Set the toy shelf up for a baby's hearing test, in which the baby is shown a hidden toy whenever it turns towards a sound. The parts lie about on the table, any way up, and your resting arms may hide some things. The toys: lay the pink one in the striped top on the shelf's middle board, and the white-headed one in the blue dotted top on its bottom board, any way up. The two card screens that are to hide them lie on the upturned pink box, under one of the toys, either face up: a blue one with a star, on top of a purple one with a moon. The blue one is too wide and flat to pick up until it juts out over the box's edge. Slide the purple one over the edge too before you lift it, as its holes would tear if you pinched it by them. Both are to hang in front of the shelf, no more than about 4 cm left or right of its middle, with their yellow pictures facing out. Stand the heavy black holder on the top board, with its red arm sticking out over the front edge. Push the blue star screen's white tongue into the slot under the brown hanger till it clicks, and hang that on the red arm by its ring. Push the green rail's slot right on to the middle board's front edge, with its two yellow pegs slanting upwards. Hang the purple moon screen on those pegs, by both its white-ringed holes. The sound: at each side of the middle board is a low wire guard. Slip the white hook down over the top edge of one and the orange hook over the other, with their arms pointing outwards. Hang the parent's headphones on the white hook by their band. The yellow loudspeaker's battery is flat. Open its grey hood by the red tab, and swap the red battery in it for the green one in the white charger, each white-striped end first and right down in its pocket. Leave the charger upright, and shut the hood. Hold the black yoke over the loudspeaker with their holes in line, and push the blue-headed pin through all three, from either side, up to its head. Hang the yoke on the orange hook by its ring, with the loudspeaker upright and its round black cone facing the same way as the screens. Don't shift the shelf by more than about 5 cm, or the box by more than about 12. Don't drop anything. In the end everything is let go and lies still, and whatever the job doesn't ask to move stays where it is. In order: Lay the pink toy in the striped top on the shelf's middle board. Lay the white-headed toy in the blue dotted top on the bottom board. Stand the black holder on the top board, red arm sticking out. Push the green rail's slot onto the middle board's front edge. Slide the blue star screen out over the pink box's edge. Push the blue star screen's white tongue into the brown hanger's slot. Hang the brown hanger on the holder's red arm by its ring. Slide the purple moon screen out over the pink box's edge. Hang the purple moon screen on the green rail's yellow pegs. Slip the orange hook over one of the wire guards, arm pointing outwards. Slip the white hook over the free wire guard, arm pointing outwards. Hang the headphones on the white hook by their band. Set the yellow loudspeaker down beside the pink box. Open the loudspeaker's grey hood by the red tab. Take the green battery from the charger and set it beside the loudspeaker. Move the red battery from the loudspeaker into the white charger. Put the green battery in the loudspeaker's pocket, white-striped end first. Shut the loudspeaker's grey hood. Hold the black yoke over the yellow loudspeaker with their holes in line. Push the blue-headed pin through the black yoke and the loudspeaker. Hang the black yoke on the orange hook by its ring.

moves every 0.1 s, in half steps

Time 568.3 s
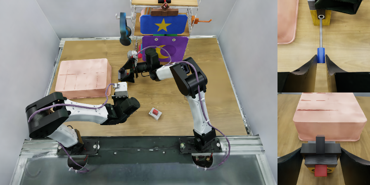C561 R472697385401513494493499600071 L477705355494540591600501506016

L502498508
L501498512
L503498514
L505498514
